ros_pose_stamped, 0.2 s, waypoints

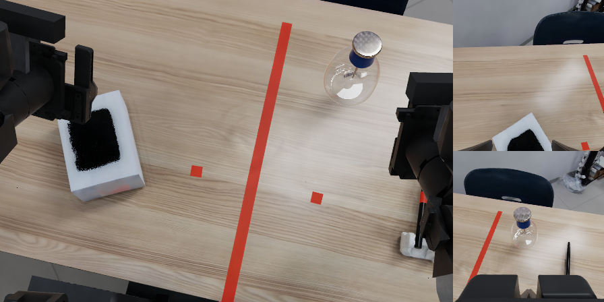R 341 -202 234, 76 13 -64, 17 -98 0, 0. L 329 267 224, 74 -8 -66, -9 -100 2, 74. Camera 73 -13 910, 29 6 -96, 20 -98 0
right_pose: {position: {x: 0.3414, y: -0.2017, z: 0.2335}, orientation: {x: -0.901, y: -0.080, z: -0.424, w: 0.035}}
right_gripper: {position: 0.0000}
left_pose: {position: {x: 0.3292, y: 0.2675, z: 0.2242}, orientation: {x: 0.911, y: -0.038, z: 0.409, w: 0.029}}
left_gripper: {position: 0.0740}

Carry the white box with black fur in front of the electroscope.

right_pose: {position: {x: 0.3400, y: -0.1380, z: 0.1991}, orientation: {x: -0.898, y: -0.191, z: -0.385, w: 0.087}}
left_pose: {position: {x: 0.3127, y: 0.2784, z: 0.1994}, orientation: {x: 0.909, y: -0.128, z: 0.392, w: 0.069}}
